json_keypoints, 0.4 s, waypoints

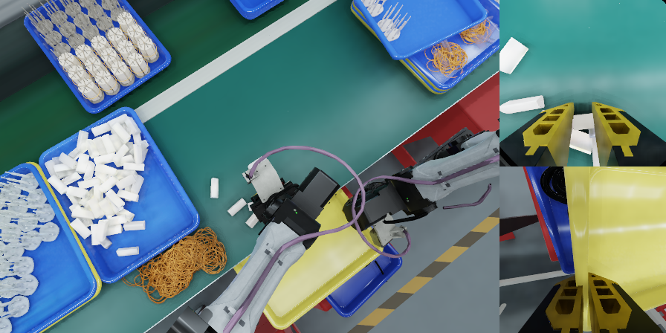R 36 -174 -81, 5 20 -98, -1 98 20, 4. L 189 -15 14, 48 -8 -87, -4 -100 7, 25. Camera 124 85 744, 18 -14 -97, -58 -81 1
{"right": {"points": [30.0, -197.9, 36.1, 36.2, -185.5, -83.7, 36.0, -162.3, -79.0]}, "left": {"points": [131.2, -6.4, 118.8, 188.4, -37.6, 15.6, 190.0, 6.8, 12.7]}}

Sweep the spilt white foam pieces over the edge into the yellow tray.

{"right": {"points": [28.3, -202.0, 36.2, 29.4, -187.4, -83.4, 29.3, -167.8, -79.3]}, "left": {"points": [51.4, -3.6, 121.8, 102.2, -33.4, 15.0, 103.7, 10.9, 12.5]}}
